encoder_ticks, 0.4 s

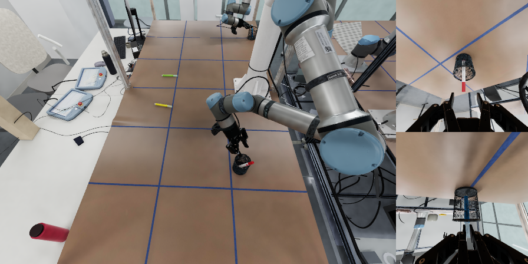R joints 10 -131 101 -71 155 28, -83 -786 120, -91 -24 -34, 25 -97 0, 14. L joints -45 -67 -131 -62 -125 4, 170 665 190, -52 37 -77, -58 -81 0, 60. Camera 373 1121 989, 3 -58 -81, -100 -3 -1
2165,554,3202,1237,3811,2369,14,1540,1291,563,1339,622,2091,60

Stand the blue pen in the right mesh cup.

2166,555,3203,1234,3811,2366,4,1540,1291,563,1339,622,2091,60
